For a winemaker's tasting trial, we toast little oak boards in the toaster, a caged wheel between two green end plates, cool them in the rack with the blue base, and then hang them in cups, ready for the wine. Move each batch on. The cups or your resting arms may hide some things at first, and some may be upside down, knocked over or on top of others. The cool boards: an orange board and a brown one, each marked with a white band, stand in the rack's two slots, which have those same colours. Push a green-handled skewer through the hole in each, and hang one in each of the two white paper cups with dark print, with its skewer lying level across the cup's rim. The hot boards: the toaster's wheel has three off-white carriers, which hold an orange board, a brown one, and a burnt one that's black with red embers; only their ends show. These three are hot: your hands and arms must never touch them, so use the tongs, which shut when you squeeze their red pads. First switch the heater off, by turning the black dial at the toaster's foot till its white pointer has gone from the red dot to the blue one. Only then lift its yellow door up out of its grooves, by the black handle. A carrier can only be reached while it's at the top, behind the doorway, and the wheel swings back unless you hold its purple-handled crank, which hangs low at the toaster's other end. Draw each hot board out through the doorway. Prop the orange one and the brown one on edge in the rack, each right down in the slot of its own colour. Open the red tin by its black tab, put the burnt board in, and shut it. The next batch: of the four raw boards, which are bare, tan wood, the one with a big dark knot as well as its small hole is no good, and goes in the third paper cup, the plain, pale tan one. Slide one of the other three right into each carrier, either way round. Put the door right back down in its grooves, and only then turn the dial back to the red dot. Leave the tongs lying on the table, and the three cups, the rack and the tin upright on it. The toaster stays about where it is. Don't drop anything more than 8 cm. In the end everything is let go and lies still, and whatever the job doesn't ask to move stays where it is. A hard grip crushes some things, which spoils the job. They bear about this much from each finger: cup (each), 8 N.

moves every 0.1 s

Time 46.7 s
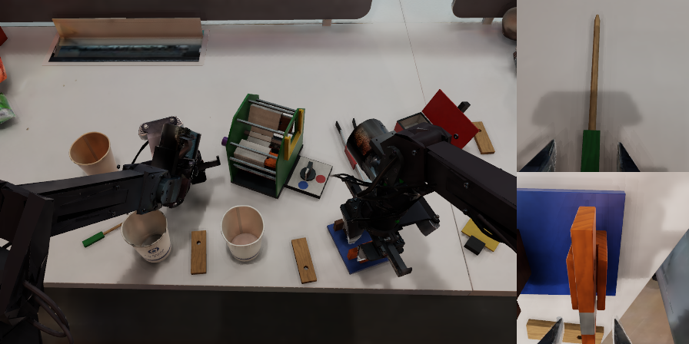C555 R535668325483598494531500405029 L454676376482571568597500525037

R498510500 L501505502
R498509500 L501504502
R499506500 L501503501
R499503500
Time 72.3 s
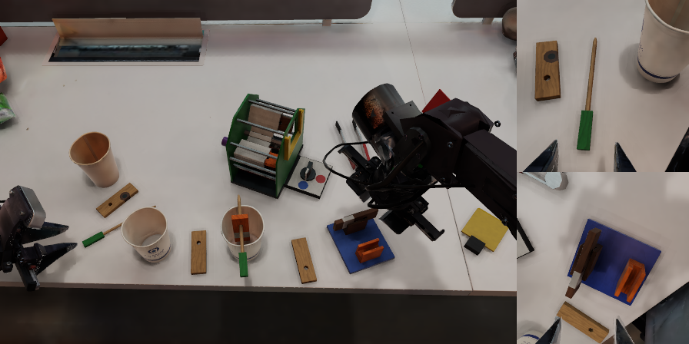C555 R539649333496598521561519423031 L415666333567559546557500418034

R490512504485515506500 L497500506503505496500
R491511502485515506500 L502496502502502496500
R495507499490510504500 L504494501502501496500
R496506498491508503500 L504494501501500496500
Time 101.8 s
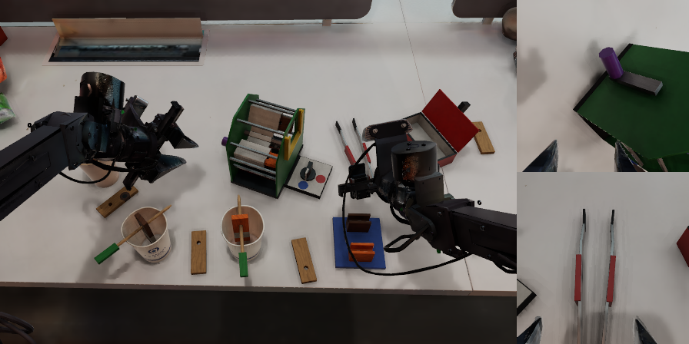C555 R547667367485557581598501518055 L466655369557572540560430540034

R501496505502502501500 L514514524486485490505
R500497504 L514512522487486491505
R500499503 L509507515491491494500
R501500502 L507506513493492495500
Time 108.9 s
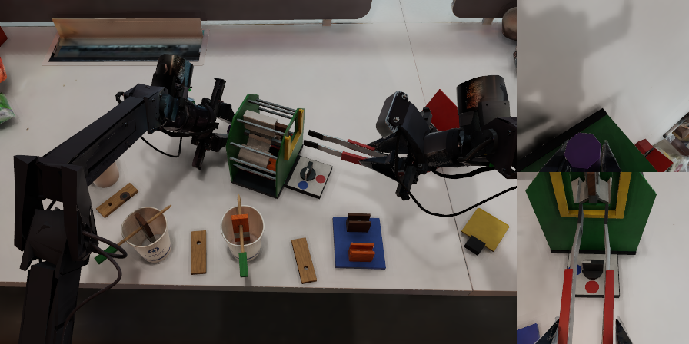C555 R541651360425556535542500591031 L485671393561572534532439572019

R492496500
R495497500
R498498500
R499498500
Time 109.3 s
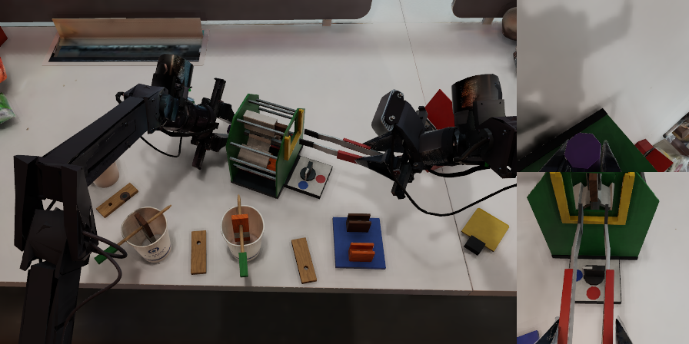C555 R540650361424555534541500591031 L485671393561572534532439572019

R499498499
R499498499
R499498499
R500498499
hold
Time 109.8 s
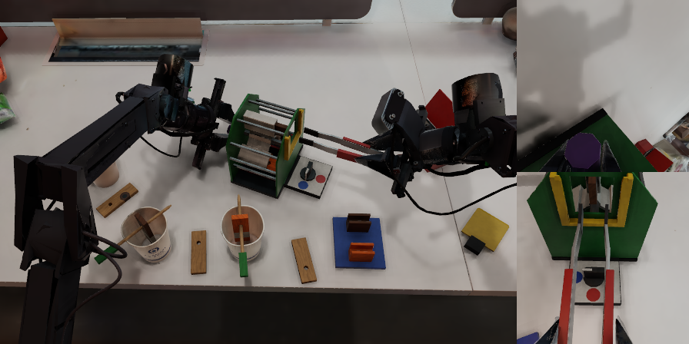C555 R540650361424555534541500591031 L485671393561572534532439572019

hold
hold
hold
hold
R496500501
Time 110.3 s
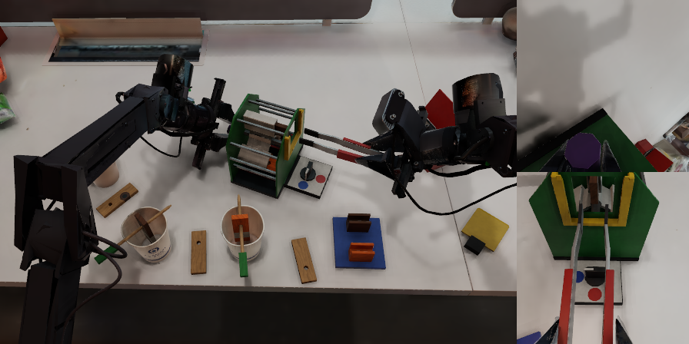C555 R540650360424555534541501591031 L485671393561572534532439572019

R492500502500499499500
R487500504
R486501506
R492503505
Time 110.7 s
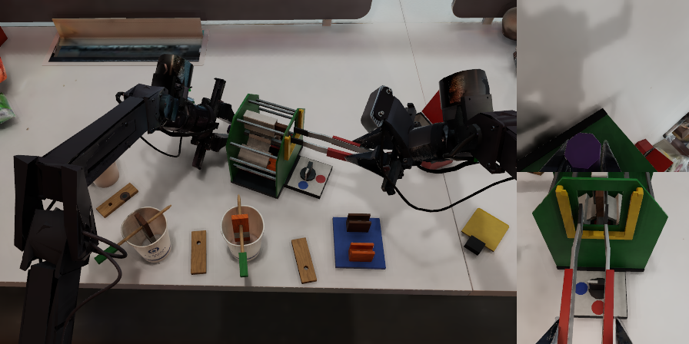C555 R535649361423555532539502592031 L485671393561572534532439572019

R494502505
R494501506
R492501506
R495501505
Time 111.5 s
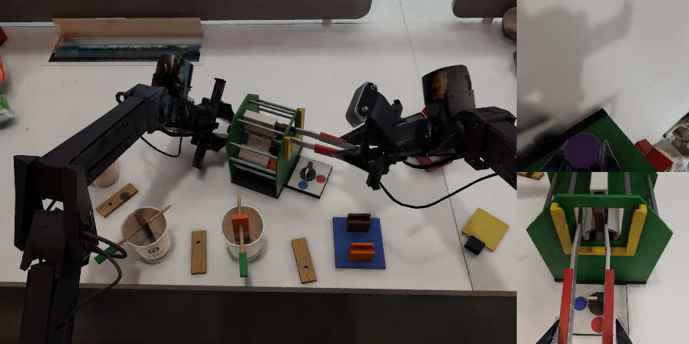C555 R530649363423555532540502592031 L485671393561572534532439572019

R498502504
R500502503
R501501503
R501501503
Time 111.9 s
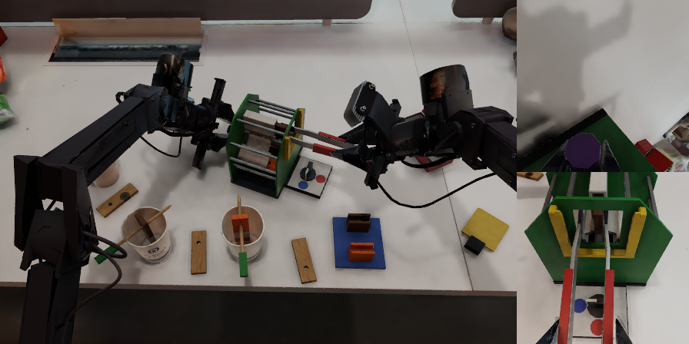C555 R530649364423555532540502592031 L485671393561572534532439572019

R501502503501501499482
R500501502501501500482
R500500501500500500488
R500501500500500500488
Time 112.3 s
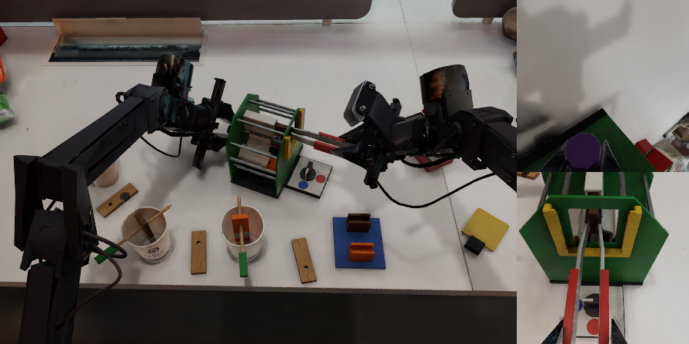C555 R530650365424555533541501591026 L485671393561572534532439572019

R500500500500500500488
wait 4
R507501497
R514501494
R522501490
R527500487
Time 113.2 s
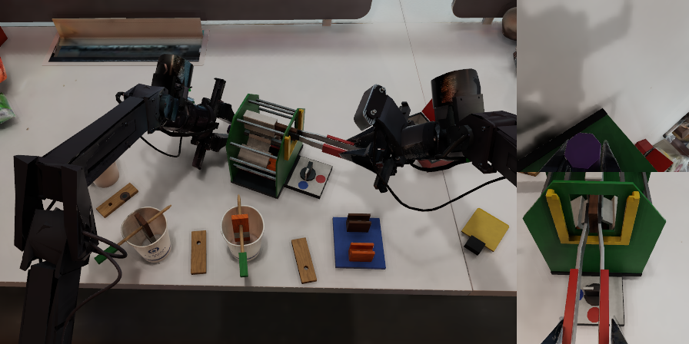C555 R535650363423555533541501591026 L485671393561572534532439572019

R528500486
R527499486
R527499486
R527498486
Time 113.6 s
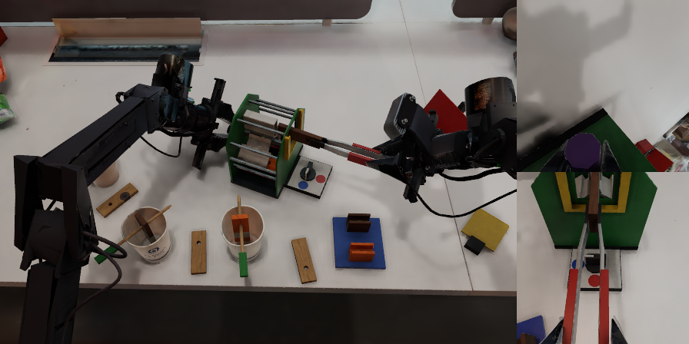C555 R544651359424556534541501591026 L485671393561572534532439572019

R527498485
R525498484500497500490
R525503479499491500490
R526508475499486500490
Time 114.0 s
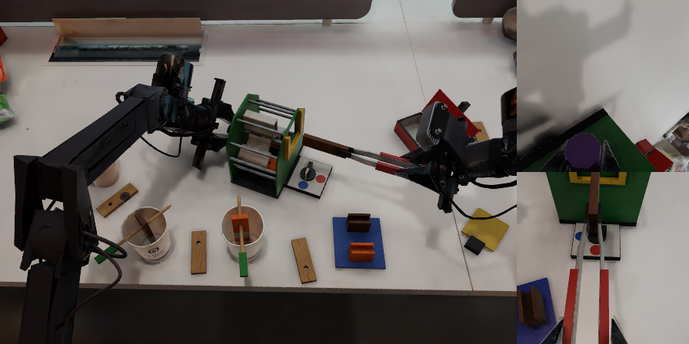C555 R555651354424557532539500592026 L485671393561572534532439572019

R521509476499485501490
R521511474498484501490
R521509475499484501490
R520508475499485502490
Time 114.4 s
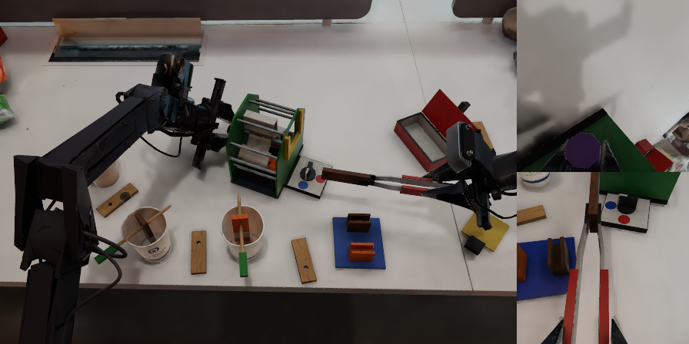C555 R566657346421558516520500598026 L485671393561572534532439572019

R513504481499490502490
R509505484499492501490
R507506486498493501490
R508508487497494501490
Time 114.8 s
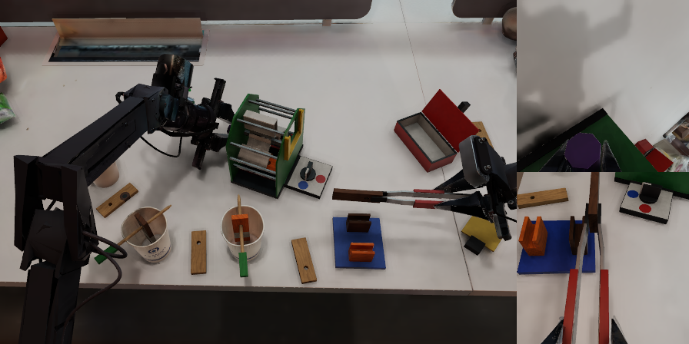C555 R570659342419558509510499599026 L485671393561572534532439572019

R507507488497495501490
R506504489498496501490
R503502490498497501490
R501503492497498501490
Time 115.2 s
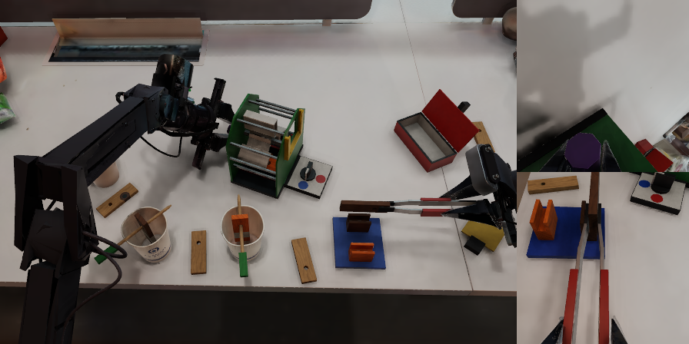C555 R572662341419559506506499600026 L485671393561572534532439572019

R500504494497499501490
R499506494497499501490
R499505495497499501490
R499503495497500502490
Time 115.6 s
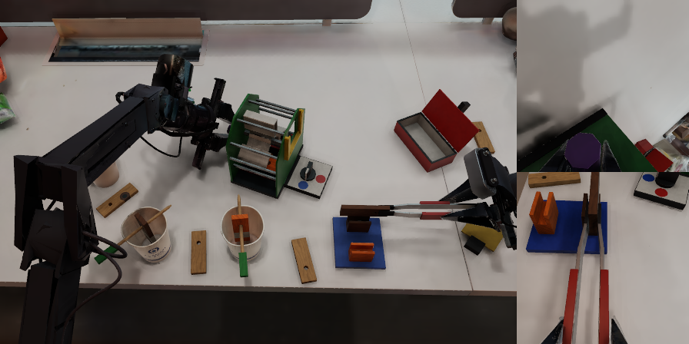C555 R573664340419559505505499600026 L485671393561572534532439572019

R499500495497500502490
R499498495
R499498495
R499498495497500502490
R498498495497500502490
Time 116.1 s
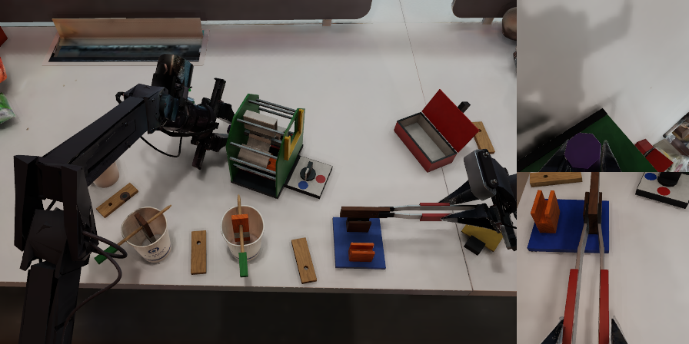C555 R573665340419559504505500600026 L485671393561572534532439572019

R498498496
R499498498
R499498499
hold
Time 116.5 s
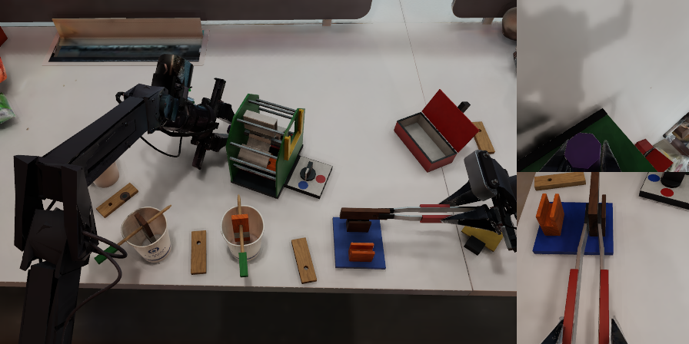C555 R573664339419558503505502600026 L485671393561572534532439572019

hold
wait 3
R500502501
R501504501
R501504501
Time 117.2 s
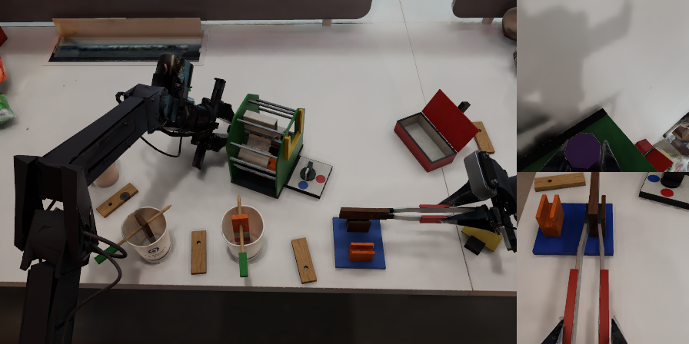C555 R572665339418558503505502600026 L485671393561572534532439572019

R500502501
hold
hold
R501503501
R501505502
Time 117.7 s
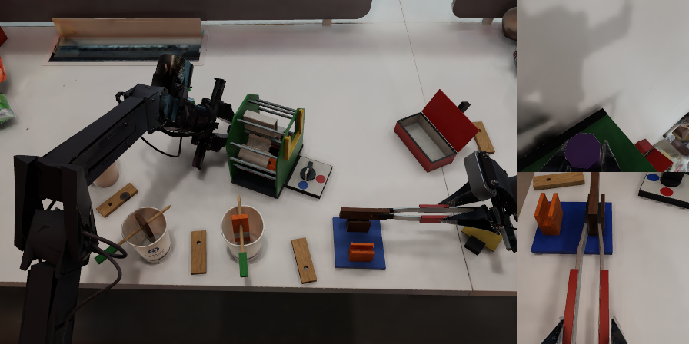C555 R573665339418558503505502600026 L485671393561572534532439572019

R500506501
R500506501
R500506500
R500506500
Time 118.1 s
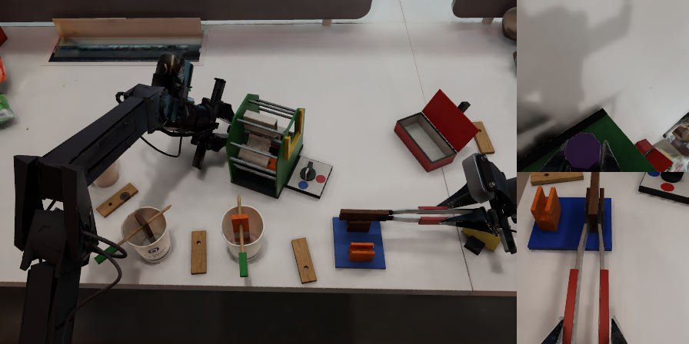C555 R573667339418558503505502600026 L485671393561572534532439572019

R500504500
R500502500
hold
hold
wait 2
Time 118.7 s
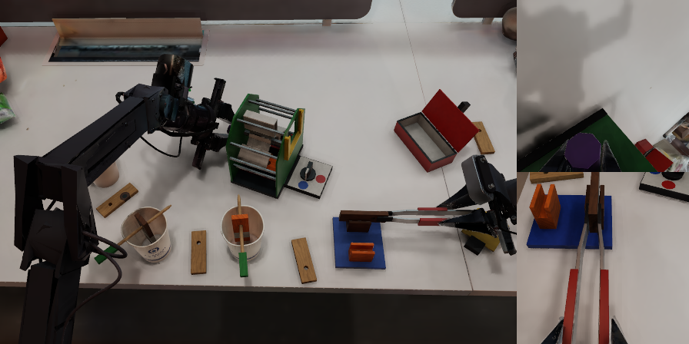C555 R573668339418558503505502600026 L485671393561572534532439572019

R500503500 L498502494
R500505500 L495505489
R500506500 L492505483
R500505500 L491503481
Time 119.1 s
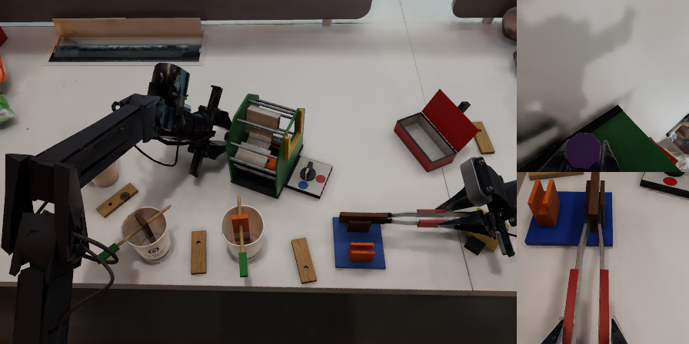C555 R573669339418558503505502600026 L484672389561572534532438572019

R500503501 L491499479
L491495478
L492492480
L493490483
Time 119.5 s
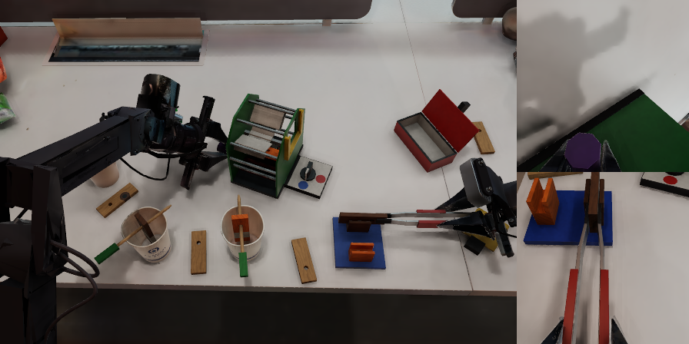C555 R573670339418557503505502600026 L481671382561572534532438572019

R500501500501500499514 L494487486
R500501500501500499505 L494486487
L494481488
R500499500500500500495 L495477488
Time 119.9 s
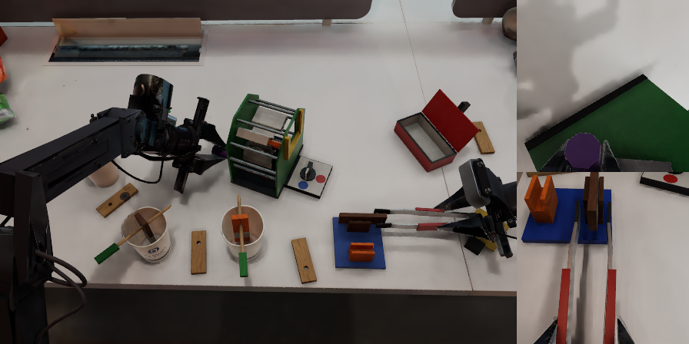C555 R573670340418558504505501600033 L479667377560572534532439573019

R500492499 L496475491
R500485499 L497475494
R500475499 L499482497
R500469499 L499488499
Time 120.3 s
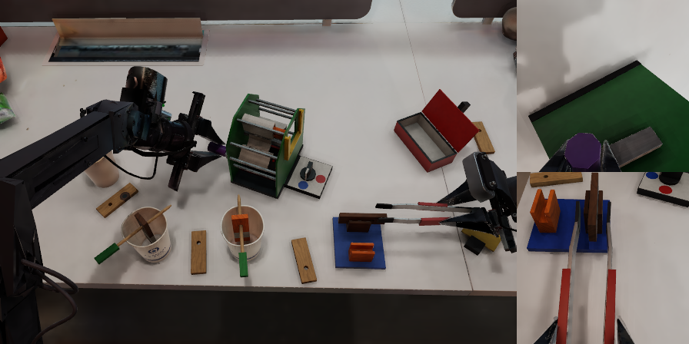C555 R573664340418558504505501600033 L478663375560573533533440573019

R488473506499505500500 L499491500
R476479513499509500500 L500491500
R473485516500509500500 L500491500
R473488519501511501500 L500492500
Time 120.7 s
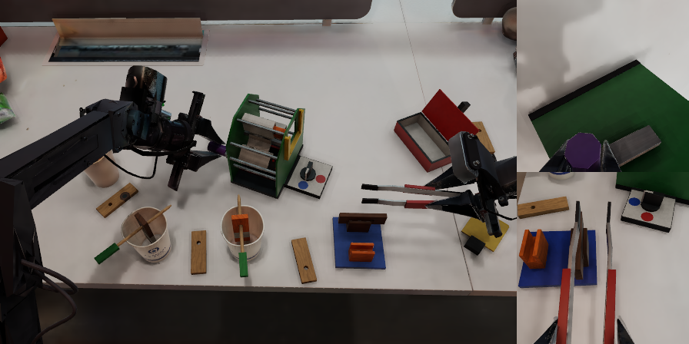C555 R564657344420559510513501599033 L478662375560573533533440573019

R473489521500512501500 L500493500
R472487524501513501500 L500495501
R469486524501513501495 L500497501
R471486524501513501505 L500498501
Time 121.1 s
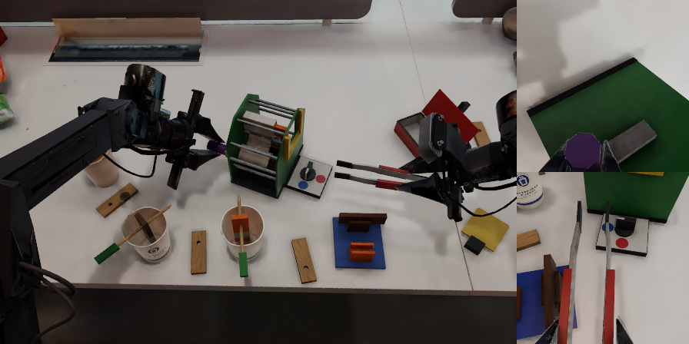C555 R553653351421558521527502596031 L478661375560573534532440573018

R475489522501512500500 L500498501
R484493517501509499500 L500498501
R488494515502507499500
R489495513502506499500
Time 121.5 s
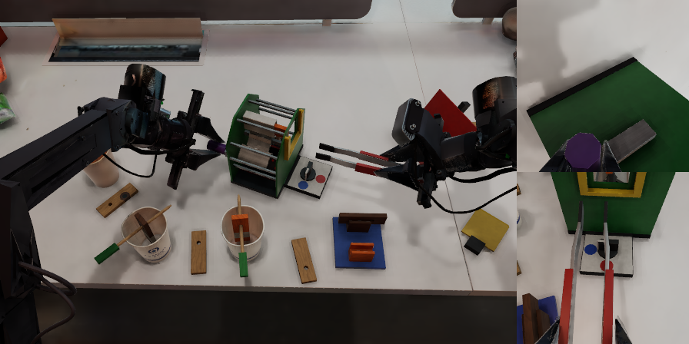C555 R546651355424559528536503593030 L478661375560572534532439573018

R488494512502505500500
R490494511502504500500
R493495510503503499500
R495496509503503499500
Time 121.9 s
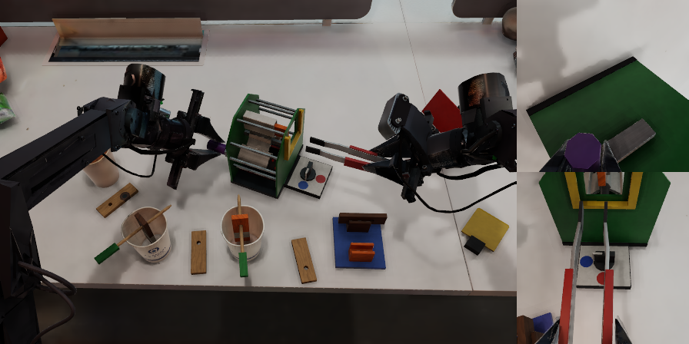C555 R542651357425559530540504592030 L478661375560572533532439573018

R495496508503502499500
R495496508504501499500
R494496508504501499500
R494495510504501500500
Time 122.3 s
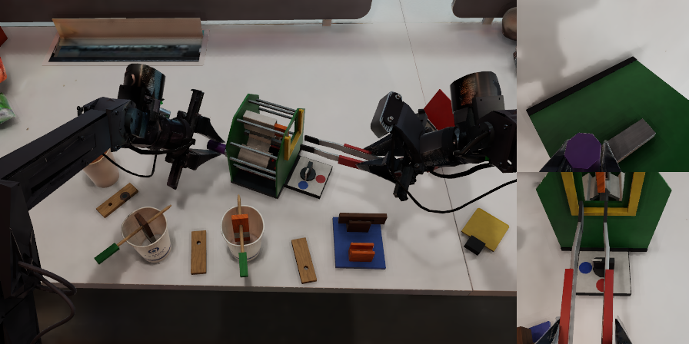C555 R540651358425559530540504592030 L478661375560572533532439573018

R497496509503501500500
R500497507503501500500
R501499506
R501499506
R501499505
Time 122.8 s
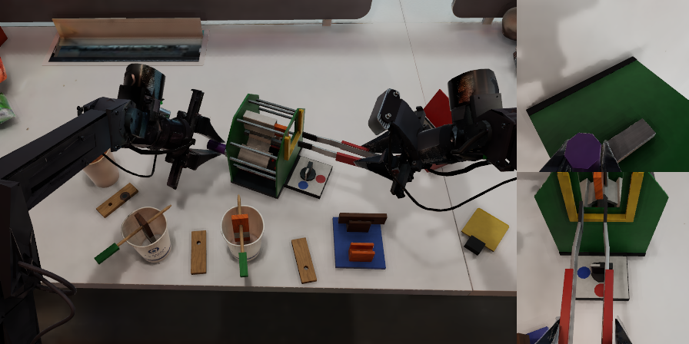C555 R539650359425559531540503591030 L478661375560572533532439573018

R501499505
R501499504
R501500503
hold
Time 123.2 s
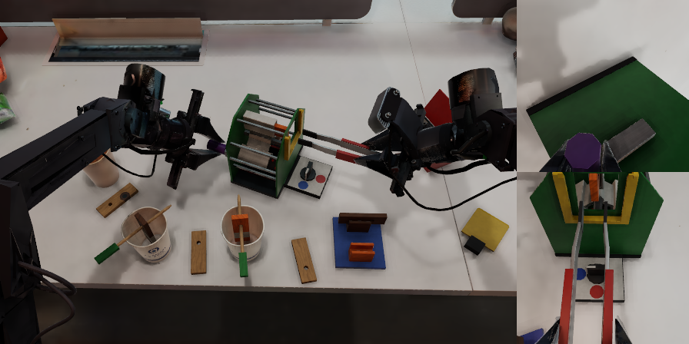C555 R539650360426558532541501591030 L478661375560572533532439573018

hold
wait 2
R496499501
R492498502
R487499504
